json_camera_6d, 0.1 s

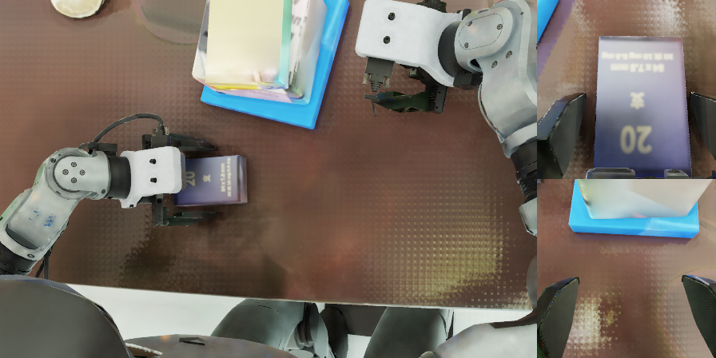R 123 -120 637, -42 -7 91, 22 -97 3, 70. L -75 3 767, 85 4 52, 3 99 -12, 76. Camera 721, -30 -10 -95
{"right": {"position": [0.123, -0.120, 0.637], "rotation": [-0.880, -0.214, -0.424, 0.223, -0.974, 0.029], "gripper": 0.070}, "left": {"position": [-0.075, 0.003, 0.767], "rotation": [0.526, -0.117, -0.843, 0.026, 0.992, -0.121], "gripper": 0.076}}

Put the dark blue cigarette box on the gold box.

{"right": {"position": [0.123, -0.120, 0.637], "rotation": [-0.881, -0.215, -0.423, 0.224, -0.974, 0.029], "gripper": 0.069}, "left": {"position": [-0.074, 0.004, 0.767], "rotation": [0.526, -0.116, -0.843, 0.026, 0.992, -0.121], "gripper": 0.064}}
